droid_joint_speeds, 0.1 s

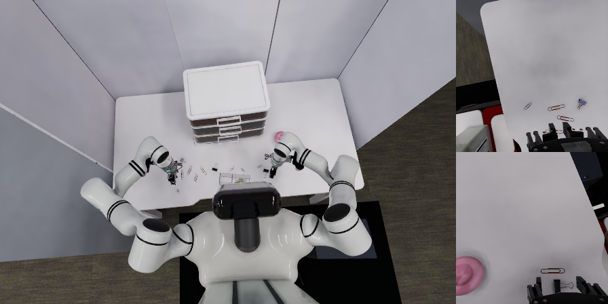R joints 39 103 -131 -73 47 76 158, 295 -175 54, 0 0 -100, -95 31 -1, 62. L joints -35 -79 125 95 -60 -84 -127, 282 263 138, 0 0 -100, 99 -14 0, 19. Camera -20 41 1324, 31 -1 -95, -7 -100 -1

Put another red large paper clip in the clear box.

[-0.05, 0.03, -0.01, 0.13, -0.01, -0.16, -0.12, 0.00, 0.00, 0.00, 0.00, 0.00, 0.00, 0.00, 0.00, 0.68]
